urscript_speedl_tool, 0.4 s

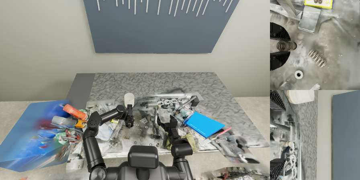R 290 973 580, -13 27 96, 99 1 13, 105. L -24 1152 567, -1 100 0, 100 1 1, 26. Camera 1199, 2 74 68, 100 -3 0

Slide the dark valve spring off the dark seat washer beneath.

speedl(in_tool([0.000, 0.000, 0.000, 0.00, 0.00, 0.00]), a=5) # right
rq_move(0) # right
speedl(in_tool([-0.054, 0.000, -0.008, 0.00, 0.00, 0.00]), a=5) # left
rq_move(218) # left
